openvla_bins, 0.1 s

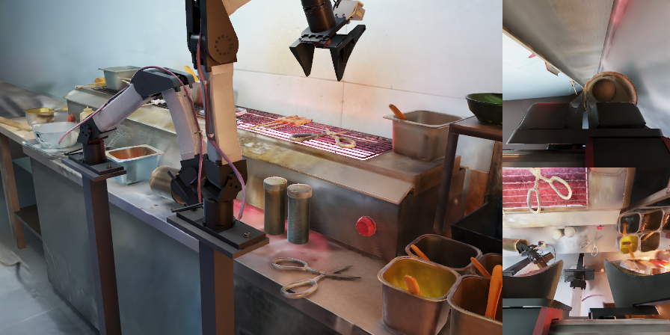R 161 -212 1064, 36 74 58, 66 24 -71, 87. L -174 21 1462, 23 -7 97, -30 94 14, 5. Camera 575, 0 -95 -32

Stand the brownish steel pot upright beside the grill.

128 128 128 128 128 128 255 128 124 126 122 129 124 0
